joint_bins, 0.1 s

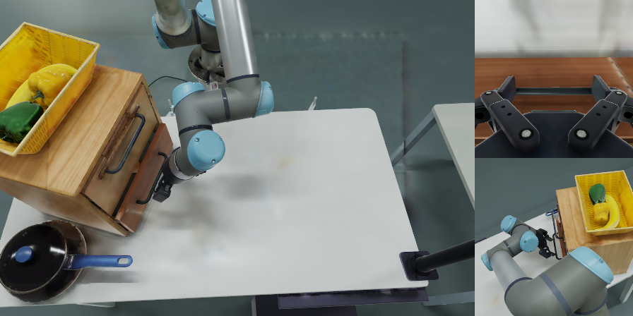R joints 129 -113 -100 -74 62 303, 569 135 89, 11 -53 -84, 98 19 0, 88. Camera 787 497 887, -42 -22 -88, -45 89 -1

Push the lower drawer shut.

127 128 127 129 128 127 255
